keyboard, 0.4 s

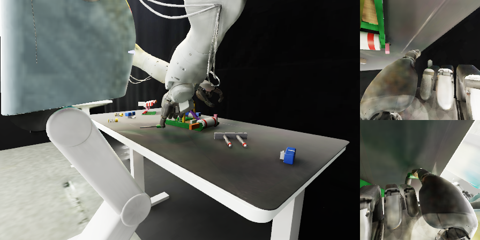R -72 172 755, -28 96 4, -12 0 -99, 11, tips -33 -86 197, -30 -101 197, -18 -75 101, 2 -78 93, 20 -85 82. L 186 100 976, 45 87 19, 73 -49 48, 34, tips -48 79 196, -48 123 198, -21 77 100, 0 79 94, 18 86 83. Camera 200, 0 19 98, 100 0 0

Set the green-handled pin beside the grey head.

R> d14 r18 s6 k1 e2 j3 x11 L> a19 w7 k1 q1 j1 x1
